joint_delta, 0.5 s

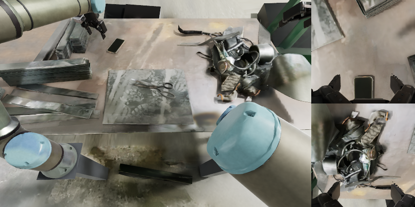R joints 45 -128 111 -96 -70 -40, 374 -500 429, 50 -2 -87, 1 100 -1, 88. L joints 69 -67 84 -111 -90 2, 662 325 183, 5 -2 -100, 39 92 0, 88. Camera -132 9 743, 50 -2 -86, -2 -100 1

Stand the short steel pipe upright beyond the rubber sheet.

L503307636556500502500
